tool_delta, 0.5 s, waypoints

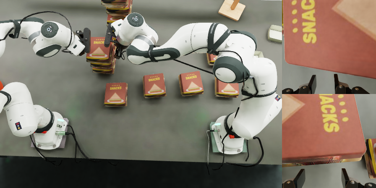R -140 1030 622, -34 93 14, 15 -9 98, 64. L -326 1024 649, 15 92 35, -1 36 -93, 34. Camera 1242, 0 94 33, 100 0 0

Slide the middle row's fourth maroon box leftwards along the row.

R384533470501501496499 L507467413499502502505
